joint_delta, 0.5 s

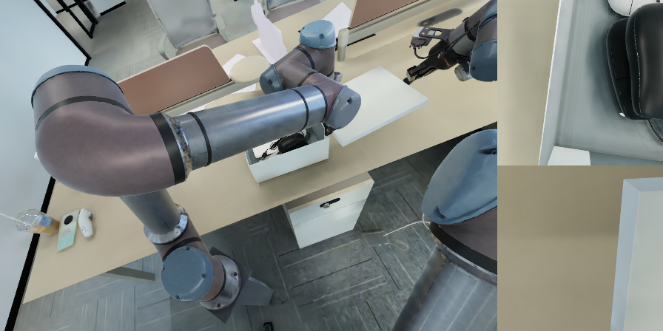R joints 91 -47 60 -115 -63 -44, 814 -18 431, 17 45 -87, -77 62 17, 0. L joints 66 -76 100 -116 -90 15, 575 178 414, 3 -3 -100, 62 78 0, 88. Camera 88 -1 1012, 35 45 -82, 49 -84 -25

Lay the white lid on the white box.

R528470557455498541500 L527466539491496538500
